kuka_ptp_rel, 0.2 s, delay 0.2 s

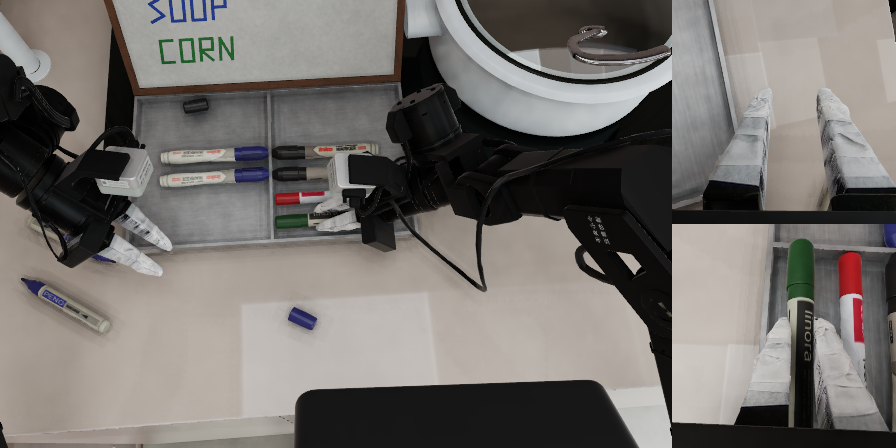R joints 34 132 -81 -3 41 -45, 351 46 28, -3 83 -56, 100 4 1, 15. L joints 1 126 -95 80 -41 104, 295 229 82, -34 -65 -68, -94 16 31, 29. Camera 99 39 684, 35 -1 -94, -3 -100 0

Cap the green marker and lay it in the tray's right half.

R: PTP_REL {A1 0.03, A2 0.31, A3 0.16, A4 -0.51, A5 -0.02, A6 0.04}
R: GRIP(0.0)
L: PTP_REL {A1 0.80, A2 0.12, A3 -0.54, A4 0.20, A5 0.83, A6 1.59}
L: GRIP(29.6)
